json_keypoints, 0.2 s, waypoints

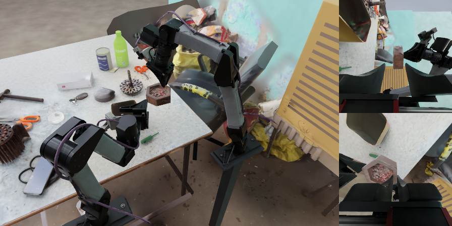R 314 -116 227, 23 14 -96, 48 -88 -1, 12. L 253 4 185, 87 -49 1, -1 1 100, 62. Camera -426 276 829, 64 -36 -68, -49 -87 0
{"right": {"points": [286.6, -132.8, 342.3, 306.5, -101.7, 227.0, 321.9, -129.6, 226.5]}, "left": {"points": [148.4, 63.1, 184.1, 252.5, 4.3, 226.7, 253.0, 3.4, 144.3]}}

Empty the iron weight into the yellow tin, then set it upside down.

{"right": {"points": [286.6, -132.8, 342.3, 309.3, -106.9, 226.9, 319.0, -124.4, 226.6]}, "left": {"points": [151.1, 61.1, 190.4, 254.9, 3.2, 234.7, 256.1, 0.7, 152.7]}}
